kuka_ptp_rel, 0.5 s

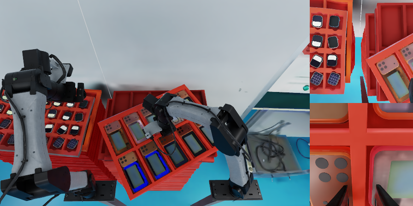R joints 50 119 93 -65 0 -68, 249 -10 56, -1 -2 -100, 88 48 -2, 28. L joints 12 78 99 -83 7 11, 285 350 314, 49 -2 -87, -2 -100 2, 98. Camera -120 39 873, 55 -1 -84, -1 -100 0

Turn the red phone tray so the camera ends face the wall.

R: PTP_REL {A1 -0.10, A2 -0.17, A3 -1.39, A4 1.45, A5 -0.25, A6 -0.22}
R: GRIP(0.0)
